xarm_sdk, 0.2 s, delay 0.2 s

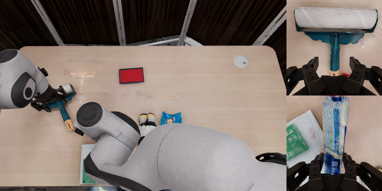R 376 122 94, -2 2 -100, 92 -40 -2, 39. L 516 362 78, -15 -9 -98, 51 -86 0, 65. Camera 245 -23 901, 37 0 -93, 1 -100 0
right.set_servo_cartesian([376.2, 121.6, 94.4, -178.7, -0.7, 66.4])
right.set_gripper_position(394)
left.set_servo_cartesian([516.4, 362.2, 77.6, 180.0, 10.1, 30.9])
left.set_gripper_position(650)

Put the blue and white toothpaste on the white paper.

right.set_servo_cartesian([337.9, 118.2, 56.3, -179.8, 0.1, 90.7])
right.set_gripper_position(0)
left.set_servo_cartesian([516.4, 362.2, 77.6, 180.0, 10.1, 31.0])
left.set_gripper_position(647)
